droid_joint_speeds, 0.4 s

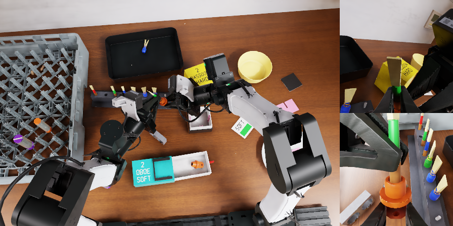R joints 16 107 65 -15 -54 -50, 360 -3 125, 8 87 -49, 100 -10 -1, 19. L joints -24 96 23 69 15 -22, 358 35 164, 77 -64 -7, -56 -72 41, 8. Camera 21 11 915, 36 -2 -93, -8 -100 -1

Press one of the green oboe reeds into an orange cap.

[0.00, 0.00, 0.00, 0.00, 0.00, 0.00, 0.84, -0.05, 0.14, 0.00, 0.14, -0.04, 0.00, 0.98]
